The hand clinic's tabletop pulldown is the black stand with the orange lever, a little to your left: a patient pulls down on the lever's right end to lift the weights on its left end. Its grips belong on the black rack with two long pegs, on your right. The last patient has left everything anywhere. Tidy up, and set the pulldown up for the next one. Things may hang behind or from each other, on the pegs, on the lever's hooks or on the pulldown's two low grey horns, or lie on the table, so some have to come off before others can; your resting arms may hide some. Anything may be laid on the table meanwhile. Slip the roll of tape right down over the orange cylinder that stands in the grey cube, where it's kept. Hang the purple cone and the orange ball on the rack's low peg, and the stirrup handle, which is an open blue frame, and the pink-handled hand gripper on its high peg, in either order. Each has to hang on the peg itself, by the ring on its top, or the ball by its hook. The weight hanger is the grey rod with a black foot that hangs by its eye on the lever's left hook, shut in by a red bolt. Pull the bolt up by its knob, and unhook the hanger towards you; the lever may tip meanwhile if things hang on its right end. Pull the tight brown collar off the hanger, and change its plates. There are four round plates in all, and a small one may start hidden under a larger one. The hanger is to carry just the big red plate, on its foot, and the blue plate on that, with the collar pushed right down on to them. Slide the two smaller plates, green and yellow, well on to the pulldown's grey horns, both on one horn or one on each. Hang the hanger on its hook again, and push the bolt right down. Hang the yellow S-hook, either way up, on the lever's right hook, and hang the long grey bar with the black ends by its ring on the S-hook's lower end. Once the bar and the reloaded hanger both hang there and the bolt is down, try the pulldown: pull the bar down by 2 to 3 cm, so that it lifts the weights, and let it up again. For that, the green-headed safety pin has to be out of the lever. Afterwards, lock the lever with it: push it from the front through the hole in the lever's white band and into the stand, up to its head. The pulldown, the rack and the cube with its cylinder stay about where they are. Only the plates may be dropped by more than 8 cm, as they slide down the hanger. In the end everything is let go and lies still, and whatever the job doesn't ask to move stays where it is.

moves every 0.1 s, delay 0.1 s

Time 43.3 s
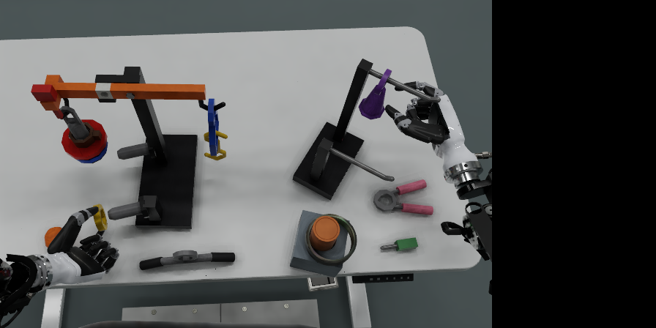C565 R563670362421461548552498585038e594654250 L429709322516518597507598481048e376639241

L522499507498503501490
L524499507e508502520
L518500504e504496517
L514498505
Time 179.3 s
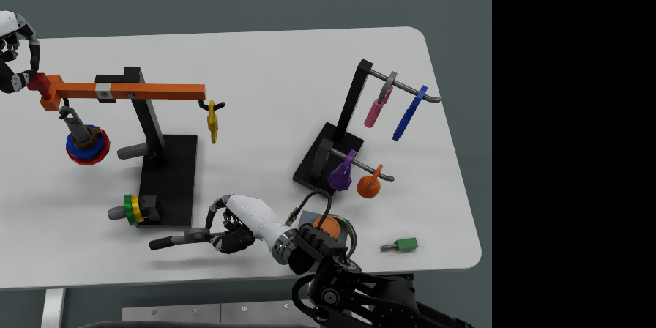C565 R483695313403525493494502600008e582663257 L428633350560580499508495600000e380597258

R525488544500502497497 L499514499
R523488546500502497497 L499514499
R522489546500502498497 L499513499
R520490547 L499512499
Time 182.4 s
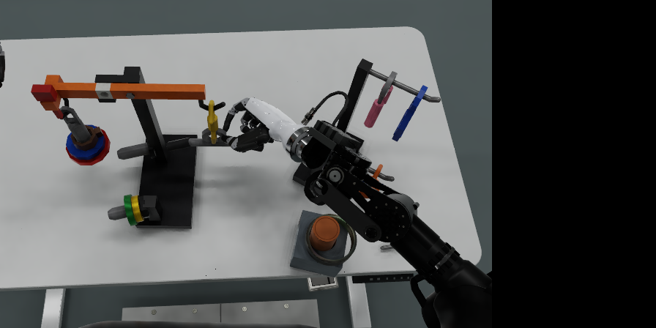C565 R489684353403522503503501600008e573655275 L418631344560580499508496600000e376597250

R501508499
R500508499
R500505499500500500527
R499503499500500500527
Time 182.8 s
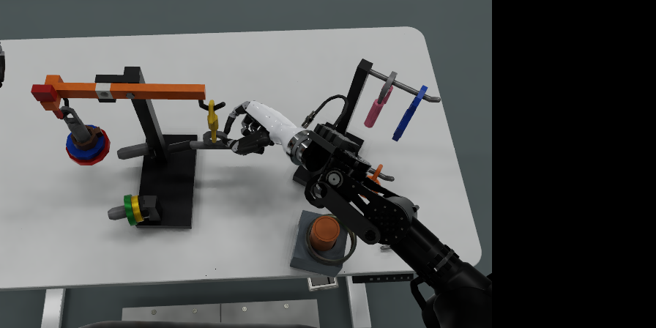C565 R489686352403523503503501600010e573656274 L418631344560580499508496600000e376597250

R500502499499500500517
R500502498499500500505
R500502499
hold
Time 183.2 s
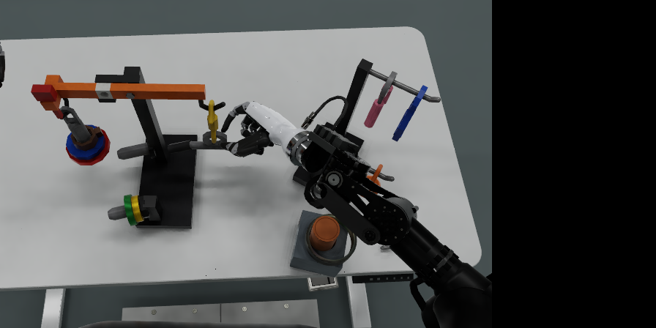C565 R489686352403522503503501600024e574656274 L418631344560580499508496600000e376597250

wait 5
R508494499 L512503492496498491514
R516487499 L523506483492495481509
R525473494498501502500 L530510477488491472513
R528463488495501503500 L533512475486488466510
R540461482493500503506 L532515478486486464514
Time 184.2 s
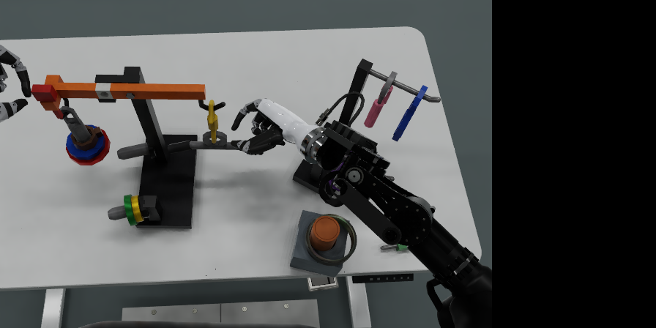C565 R495679349402520502503505600024e579653272 L429632337582556496500508600009e374599247

R550463479491500503506 L529517481485485464510
R561474480492500501506 L526519485484486464513
R564481480495499500505e541462468 L525518489484486464510
R568492481496499499505e536461465 L524519492482487465512
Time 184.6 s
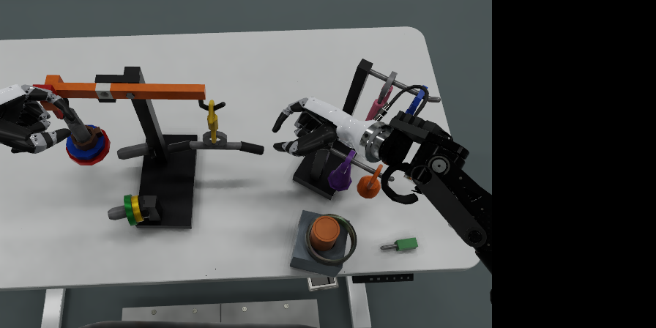C565 R517665339401515498500518598029e594642261 L443636331599500510491536593024e371603242

R570499482497499497500 L524520493480488465509
R569507483498499495505 L524521496479489465512
R567511484500499495505 L524522497478489466509e501531511
R566519483501498493505 L524523498476489467512e502534511
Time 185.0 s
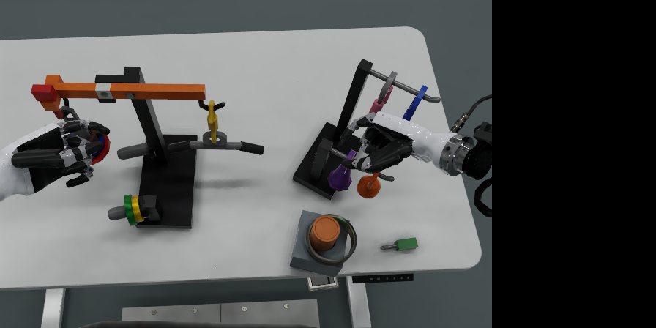C565 R540666332402519494498520598031e603631250 L450641330588462529499561580034e371609244

R564524482502497492500 L524528497473490467509
R559530482504497491505 L524526498473491468511
R555536482505497490505 L524523500473491468509
R547545482506496488500 L524525501472491469511
